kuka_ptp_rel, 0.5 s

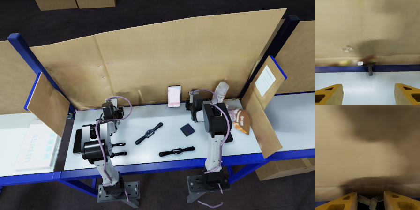R joints -1 122 55 36 -1 0, 516 -234 11, 86 0 -51, 0 -100 0, 25. L joints 4 104 46 25 4 2, 464 255 61, 84 0 -55, 0 -100 0, 49. Camera -158 28 970, 57 -3 -82, -8 -100 -2

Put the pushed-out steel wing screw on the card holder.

R: PTP_REL {A1 -0.03, A2 -9.15, A3 -2.07, A4 -6.96, A5 -0.03, A6 -0.01}
R: GRIP(22.8)
L: GRIP(49.4)
